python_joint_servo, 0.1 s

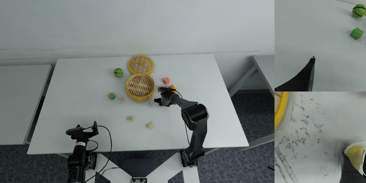R joints 20 109 -63 -10 39 40, 349 -192 13, 18 -5 -98, -18 -98 2, 23. L joints 3 1 -1 -2 27 -10, 171 300 129, 92 2 -39, 10 -98 18, 100. Camera -130 -6 996, 52 0 -86, -2 -100 -2
right.servo_j([0.345, 1.897, -1.095, -0.183, 0.689, 0.690])
right.gripper.move(0.023)
left.servo_j([0.044, 0.016, -0.022, -0.028, 0.468, -0.176])
left.gripper.move(0.100)

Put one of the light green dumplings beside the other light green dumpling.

right.servo_j([0.348, 1.891, -1.100, -0.181, 0.700, 0.690])
right.gripper.move(0.017)
